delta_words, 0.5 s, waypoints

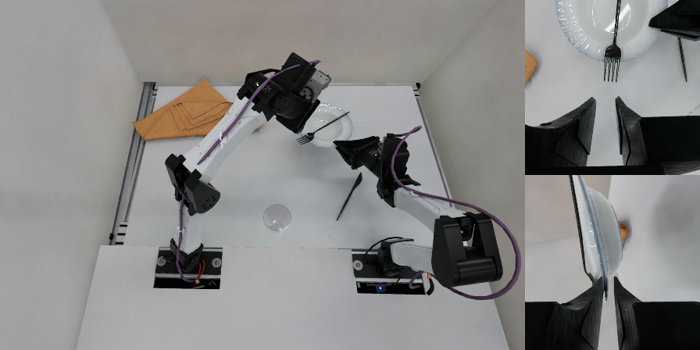R 224 774 512, -43 30 85, 13 95 -27, 10. L 84 660 503, 45 79 43, 70 -1 -71, 26. Camera 929, -2 89 46, 100 2 0

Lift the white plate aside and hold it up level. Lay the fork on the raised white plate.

R right 193 down 22 away 86 tipnear 1 cw 31 close 10 L right 2 down 1 away 3 tipaway 0 open 1
